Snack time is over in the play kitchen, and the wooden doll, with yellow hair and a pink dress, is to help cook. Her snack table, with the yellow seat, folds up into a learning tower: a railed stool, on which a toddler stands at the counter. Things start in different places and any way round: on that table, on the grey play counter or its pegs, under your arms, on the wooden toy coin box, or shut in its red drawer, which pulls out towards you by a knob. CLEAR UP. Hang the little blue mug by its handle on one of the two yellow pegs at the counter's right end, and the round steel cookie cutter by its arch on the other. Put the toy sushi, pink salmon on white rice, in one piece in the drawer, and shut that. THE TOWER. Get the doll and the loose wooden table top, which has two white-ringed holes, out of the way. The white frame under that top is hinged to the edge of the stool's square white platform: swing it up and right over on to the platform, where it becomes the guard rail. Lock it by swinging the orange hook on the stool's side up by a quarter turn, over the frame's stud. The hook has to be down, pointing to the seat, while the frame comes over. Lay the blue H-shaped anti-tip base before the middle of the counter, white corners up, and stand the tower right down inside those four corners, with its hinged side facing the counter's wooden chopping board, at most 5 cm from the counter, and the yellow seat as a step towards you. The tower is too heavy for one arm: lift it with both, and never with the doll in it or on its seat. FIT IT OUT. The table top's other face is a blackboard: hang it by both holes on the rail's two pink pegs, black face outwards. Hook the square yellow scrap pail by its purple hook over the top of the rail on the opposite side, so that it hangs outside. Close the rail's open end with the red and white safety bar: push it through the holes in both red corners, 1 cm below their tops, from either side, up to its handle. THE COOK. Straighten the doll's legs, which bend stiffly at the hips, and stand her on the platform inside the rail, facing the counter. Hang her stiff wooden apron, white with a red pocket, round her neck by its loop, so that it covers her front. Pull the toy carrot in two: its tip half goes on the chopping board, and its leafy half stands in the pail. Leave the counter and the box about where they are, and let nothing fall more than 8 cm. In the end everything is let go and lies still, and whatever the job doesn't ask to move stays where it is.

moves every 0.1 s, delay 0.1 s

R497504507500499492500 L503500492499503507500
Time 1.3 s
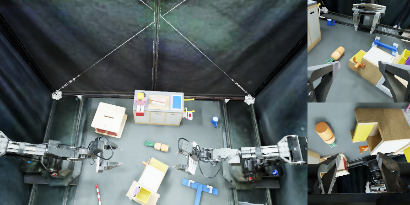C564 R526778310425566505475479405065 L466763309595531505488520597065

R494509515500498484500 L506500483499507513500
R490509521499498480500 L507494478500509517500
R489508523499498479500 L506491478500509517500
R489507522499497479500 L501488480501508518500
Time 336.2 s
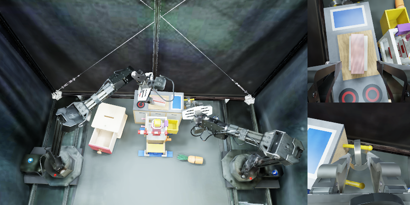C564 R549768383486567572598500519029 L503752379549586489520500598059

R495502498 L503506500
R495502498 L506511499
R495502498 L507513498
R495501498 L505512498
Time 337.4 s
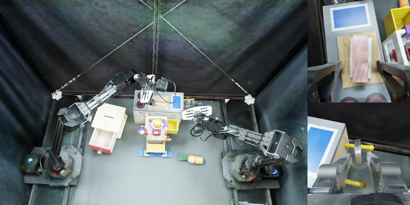C564 R549768383486568572598500520029 L505757380550586491519500598059

R498500499 L503506495499501500460
R498500499 L503506495499501500460
R498500499 L503504495499501500460
R497500499 L503503496500501500465
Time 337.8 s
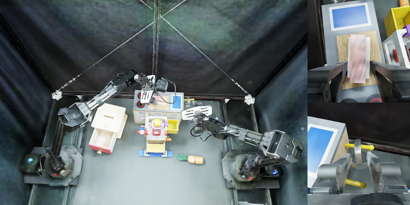C564 R549768383485568572598500520029 L506758380550586490519500598037

L502503496500501500465
L502503495500501501465
L502503495
L502503496
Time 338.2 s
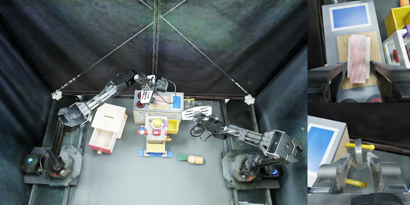C564 R548769383485568572598500520029 L506758380550586491519500598037

L502502496
L502502496
L503503495
L502503496
L502503495
L502503496
L502503496
L502503496
L502503496
L502503496
L502502496
R503491489 L502489496
R505480478 L501477496
R512478475498506504500 L494470493501506500490
R519482478496512507500 L485469491502511500490
R522493487494516508500 L476477487503516500490
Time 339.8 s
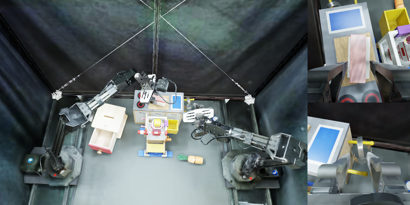C564 R549762377485568572599504517029 L504754377547588487524501597037

R520499493493518509500 L469475485505519499490
R517502497493519510527 L464479485505519500490
R516502499494520510527 L462483486505519501490
R517501500494520510515 L462487485505519501490
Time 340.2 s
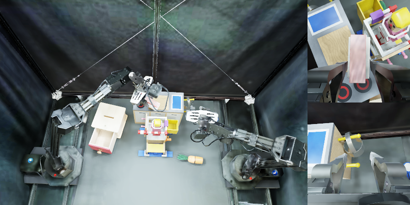C564 R555761373491572569599516495047 L495749371541589481548497588037

R518500501494521510500 L461488484505519501490
R518499502494521511500 L461490484504519502490
R517499501494520511500 L461493484504519502490
R516499501494520511500 L461497485504519502490
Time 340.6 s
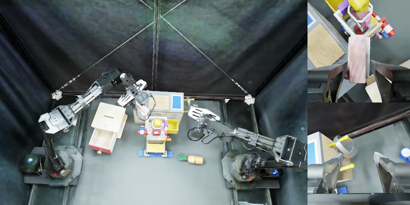C564 R559761373498576564592527471055 L482747364533591476570494572037

R516500501494520511500 L462500485505519502490
R516500501494521511500 L462504485505520503490
R516500501494521511500 L462507484504520503490
R517502501494521511500 L462512483504519503490
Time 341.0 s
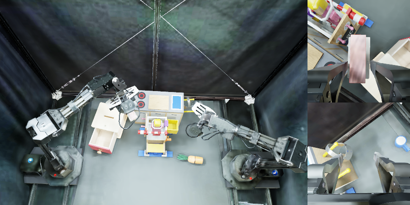C564 R563762373502581559581534452055 L471747359525594475584492553037

R516502501495520511500 L463515483504519503490
R515503501495520511500 L464518484504519503490
R515504500494520511500 L466521484504519503490
R512503501496514508500 L476516489502512502490
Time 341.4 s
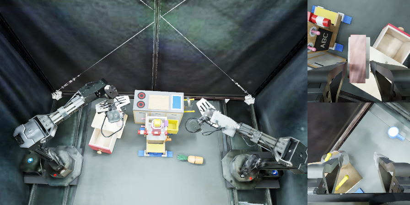C564 R569763372505585552560539430055 L456753352514596475596493526037

R511503501496514508500 L477517488502513503490
R512505500496516509500 L473520487503515503490
R510504500497514507500 L479517489502513502490
R512505500496514507500 L478519488502513502490
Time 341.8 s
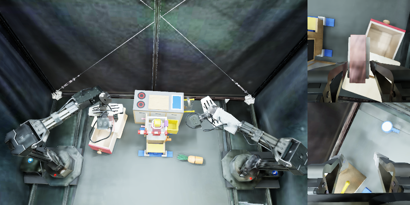C564 R572764372505588547544540420055 L447758348507597477600495508037

R513508499495516509500 L474522485503516503490
R512507500496514507500 L478518487502512503490
R513508500496514507500 L479521488502512503490
R513511498495516508500 L476526488502514503490
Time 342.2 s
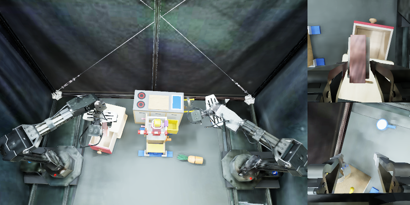C564 R574765373504590542527540413055 L440764344502598481600496491037

R512510498495513507500 L481522490501512503490
R514512498495515508500 L489526494500506502490
R515514497494518509500 L494532497499503502490
R516516498494520510500 L496525498
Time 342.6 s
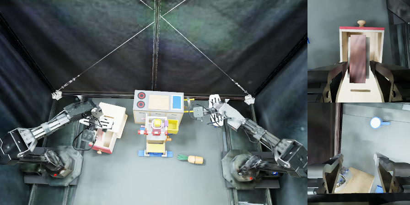C564 R577768372501593537510537408055 L434771342498599483598498480037

R517518498493521511500 L498515498
R516519497493521511500 L498509498
R516519497493521511500 L498507499
R515519497493520511500 L498506499
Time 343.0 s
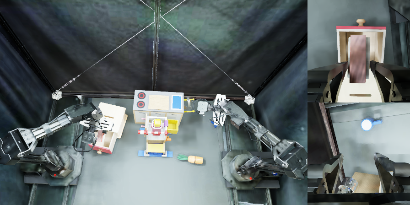C564 R582773372497595531484530406055 L434775342499599484598498479037

R516519497493521511500 L499506499
R516519496493521512500 L498506498
R516520496493521511500 L498506498
R515520497492521511500 L499506499
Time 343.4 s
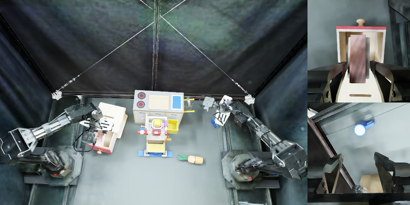C564 R586778372491596525459520411055 L434775342499599484598498479037

R514519497492521511500 L498506498
R514523497493521511500 L498506498
R513525497493521511500 L498506498
R509520498495515508500 L499506498
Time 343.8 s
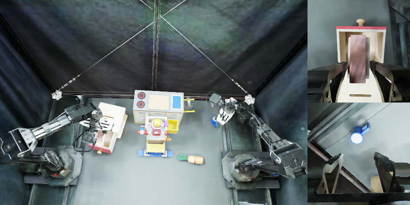C564 R591784372484596521439507421055 L434775342499599484598498479037

R504518498497509504500 L498506499
R500518499498504502500 L499505499
R499517499498503501500 L499504499
R500515498498502501500 L499504499
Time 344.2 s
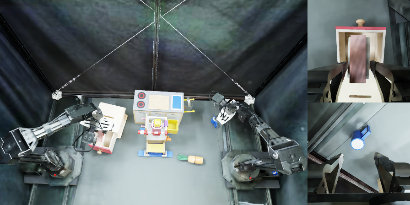C564 R592788373481596520431502427055 L434775342498599483598498479037

R500514497 L498504499
R500513497 L499503499
R500513497 L499504499
R500513497499501501500 L499504499
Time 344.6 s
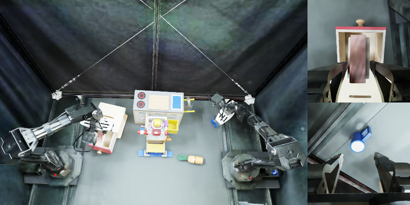C564 R591792373481596520430501428055 L434775342498599483598498479037

R500511496 L499503499
R500508496 L499503499
R501506496 L499503499
R501505495 L499504499
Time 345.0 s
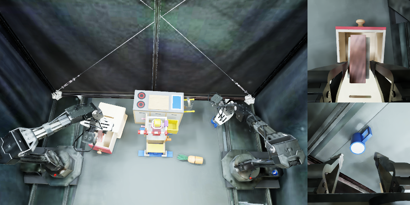C564 R591794374480596520430501429055 L434775342498599483598498479037

R501504496 L499503499
R501504495 L499503499
R501504495 L499503499
R501504495 L499503499
R501504496 L499503499
R501504495 L499503499
R501504495 L498504499
R501504495 L499503499
R501503496 L499503499
R501504495 L499503499
R501504495 L499503499
R501504495 L499503499
R501503496 L499504499
R501504495 L499503499
R501502497 L499503499
R501502498 L499503499
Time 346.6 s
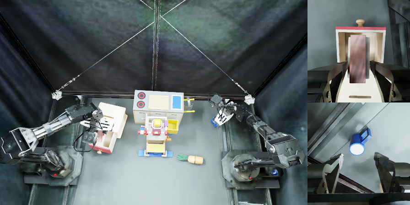C564 R591795373480596520430500429055 L434776341498599483598499479037

R501502498 L499503499
R501502498 L499503499
R501502497 L499503499
R501502497 L499503499
R501502498 L500502499
R501502498 L499502499
R501502498
R501502497
R501502498 L500510499
R501502498 L500518500
R501502498 L500523500
R501502498 L500523500
R501502498 L500523500500501500490
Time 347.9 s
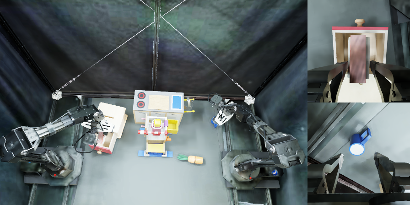C564 R591795373480596520430500429055 L433781341497598483598499479037

R501502498 L500524500
R501502497 L500525500
R501502498 L500525499
L500522500
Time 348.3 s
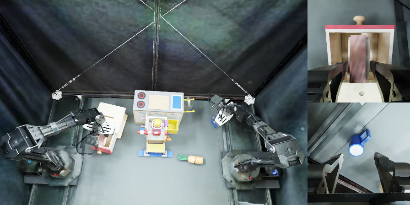C564 R591795373480596519430500429055 L433789341497598483597499478037

L501519499500501500490
L501516499
L500511499
L500509500
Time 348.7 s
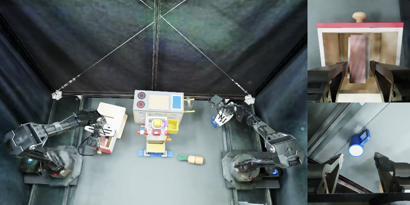C564 R591795373480596519430500429055 L433796341497599483597499477037

L500509500
L500509500
L499509499
L499510499
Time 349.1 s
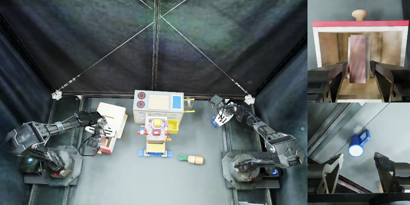C564 R591795373480596519430500429055 L434798341496599483597500477037

L500508500
L499505499
L499502499
L499502499
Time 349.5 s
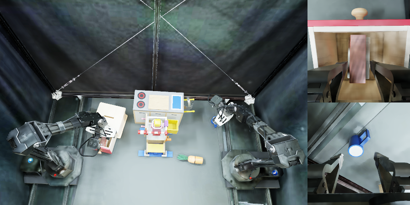C564 R591795373480596519430500429055 L434800341496599483597499477037

L499502499
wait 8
L500500500499501500514
L500500500499501500509
L500499501500500500507
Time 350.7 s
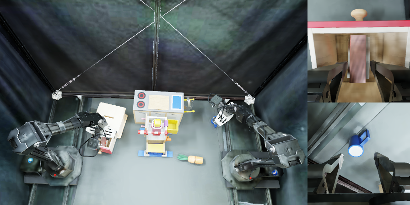C564 R591795373480596519430500429055 L433801341496598483597499476041

hold
hold
hold
R500505502500501500500 L500499502
R499511502
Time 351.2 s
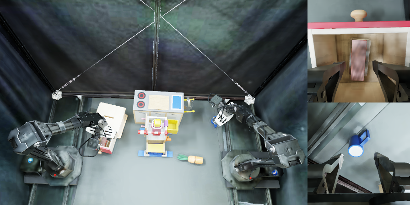C564 R591795373480596519430500429055 L433801341496598482597499476045

R498513502
R498509501
R499508501500501500500 L500499502
R498508501
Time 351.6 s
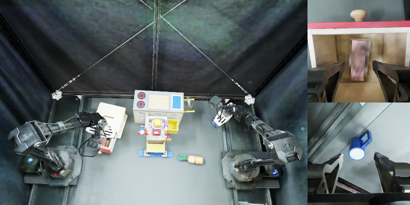C564 R591799374480596519428500430055 L433801341496598482597500475045

R498509500
R497509500500501500500
R497509500
R497507500
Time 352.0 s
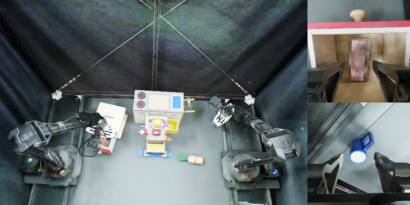C564 R591801374481596520428500431055 L433801341496598482597500475045

R496504499 L501499501
R497502498
R497501498499499500460
R497501498499499500460
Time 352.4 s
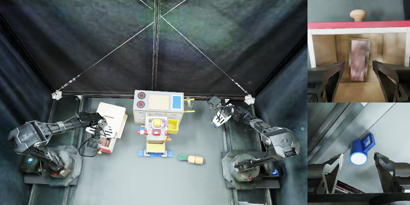C564 R591803375481596520427500432049 L433801341496598482597500475045

R497501499500499500460
R497501499500499500468
R497501499500499500468
R497500499500499500468
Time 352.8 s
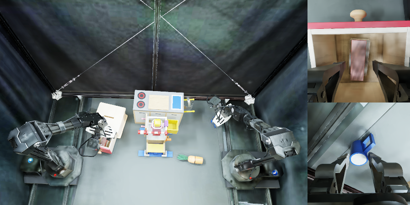C564 R591803374481596520427499432033 L433801341496598482597500475045

R497500499
R497501499
R497501498
R497500499
R497501499
R497500499
R497500499
R497501499
R497501499
R497500499
R497500499
R497500499
R497500499
R497488499 L500485500
R497475499 L500470501
R497471497500494497490 L500460500
R498474495501488494490 L499458500
R498485491501483492490 L499459498502501500500
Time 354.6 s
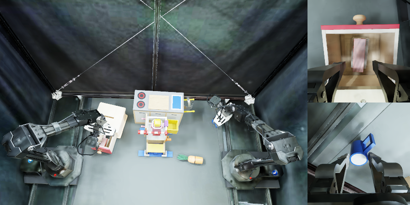C564 R591798373482597517429499430033 L434792341496598482597499476045

R499493490501481491490 L498460496503501500500
R500497490500480490490 L498472486511502501500
R501499489500480489490 L498485475517503503500
R502500489500480489490 L498496469521505503500
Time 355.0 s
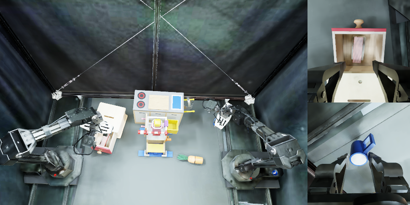C564 R591795368490599513448506415033 L433778339497600491598501478045

R503500490500480489490 L496503469522505504500
R505500490500480489490 L495505470522506504500
R506500490500480489490 L495505471522506505500
R505500491500480489490 L494510471523506505500
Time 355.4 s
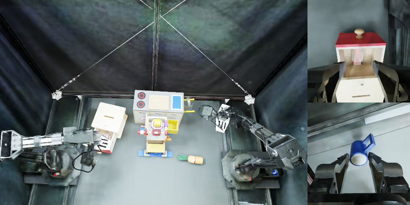C564 R592795365500599512472512405033 L432777328494598517597510478045

R506499492500480488490 L494514472523506505500
R506499493500480488490 L494525475522506505500
R506498494500482489490 L494534480521505506500
R505498496500487492490 L495529487516504505500
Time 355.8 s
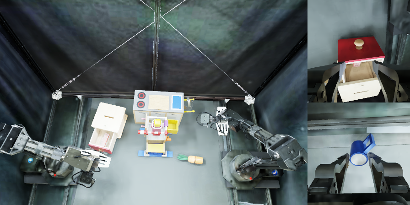C564 R593795362510599513494514401033 L431780319492592539596518479045

R505497497500486492490 L495531502510504504500
R505497498500484490490 L494535515505503503500
R504498497500488492490 L495528515503502503500
R504497498500487492490 L495515510502501502500
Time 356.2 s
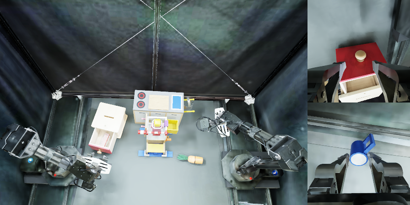C564 R595794361517597516513514402033 L430791317491585551595523479045

R505496499500484490490 L496507505502501502500
R506495499501481488490 L496505503502502502500
R506494500501480487490 L496504503502501502500
R506493501501481487490 L496504503502501503500
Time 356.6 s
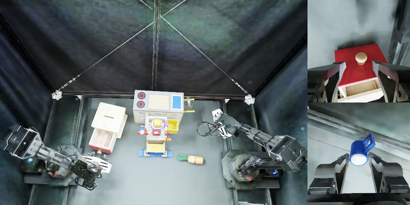C564 R596793361525594521535511407033 L430794319491585551595523479045

R505492502502481487490 L496504502501502503500
R504491503502481486490 L496503502501502503500
R504490504502480486490 L496503502501502502500
R503489505502481486490 L497503503501502502500
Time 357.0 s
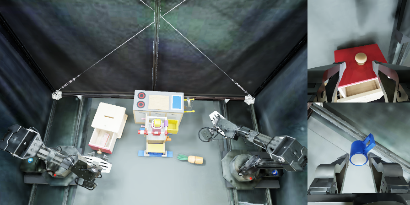C564 R597790362533589530556506418033 L430794319491585552595523479045

R503489505503481486490 L496503502
R501488506503481486490 L496503503501502502500
R500487507503481486490 L497503503501502502500
R499486507504481486490 L497503503502501502500
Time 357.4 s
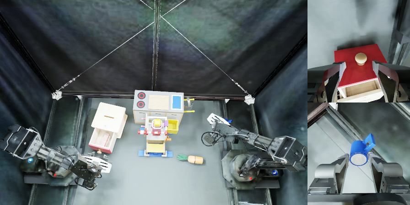C564 R597787363539583541574499433033 L430794319491585551595523479045

R498486507504481485490 L496503502501502502500
R496485508505481485490 L496503503501502503500
R495484508505482485490 L496503503501501502500
R494483508506482485490 L496503503501501502500
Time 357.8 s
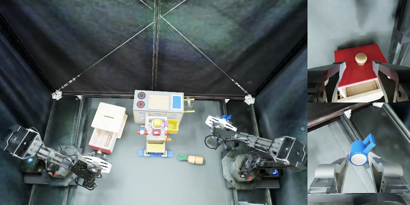C564 R596782366541574554586489450033 L430794319491585551595523479045

R493482508506482485490 L496503503501501502500
R491482508506482485490 L496503502501502502500
R491481507507482485490 L496503502501502502500
R488480507508482485490 L496503503501501502500
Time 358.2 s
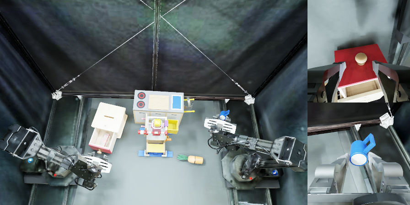C564 R593776368539563567592477468033 L430794319491585551595523479045

R486479506508482484490 L497503502
R484480505509483484490 L496503502501502502500
R483481504509483485490 L496503503501501503500
R480485503510482486490 L497502503501501502500
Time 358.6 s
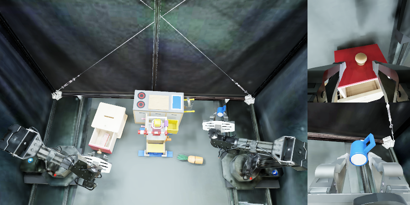C564 R588771370534552578592466482033 L430794319491585551595523479045

R479489502510482486490 L497503502502502502500
R477494501510482485490 L496503503502501502500
R477498501511483485490 L497503502501502502500
R474503499511482487490 L497503502501502502500
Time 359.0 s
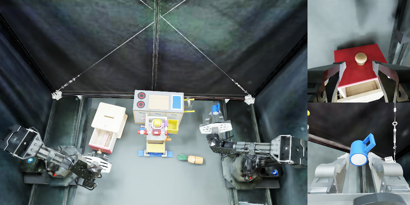C564 R580767370522537590588452499033 L430794319491585552595523479045

R472505497510481488490 L497503502501502502500
R471508495508482489490 L497503502501501502500
R473507494507485491490 L497503502501502503500
R477506494506488493490 L497503502501502502500
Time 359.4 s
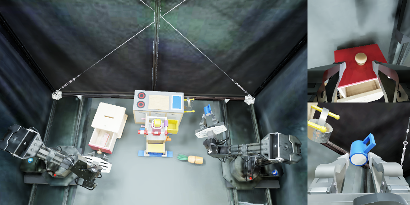C564 R571769369506526596580442511033 L430794319491585552595523479045

R485503496504492495490 L496503502501501503500
R488502498503495497490 L496503502501502502500
R490502500502497498490 L497502502501502502500
R489501500502498498490 L497502502501502502500
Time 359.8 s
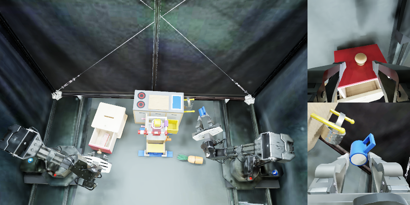C564 R566772368499523597577438515033 L430794319491585551595523479045

R487499500 L497503502502502502500
R488499500 L497502502501502502500
R488499501 L497502502501502502500
R489499501 L496503502501502502500
